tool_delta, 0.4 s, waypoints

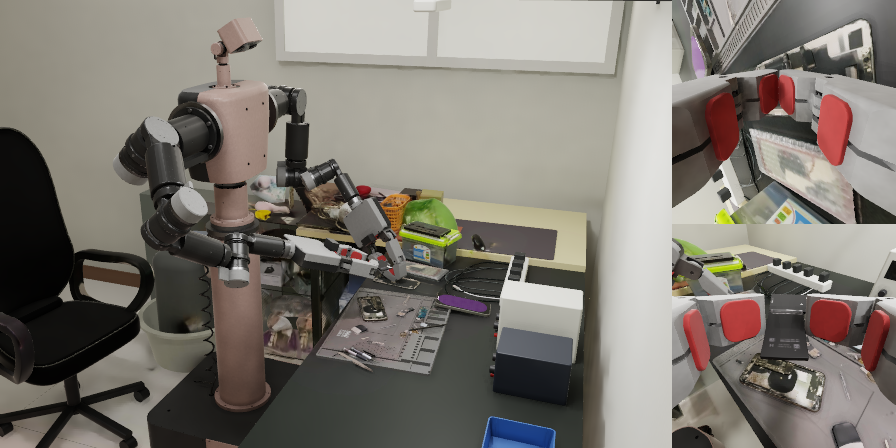R 105 724 1661, 84 33 43, 44 3 -90, 4. L 197 859 1852, 48 73 -49, -49 68 54, 13. Camera 868, 0 34 94, 100 0 0

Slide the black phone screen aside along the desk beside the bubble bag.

R506498496503500499496 L527536468499500500499
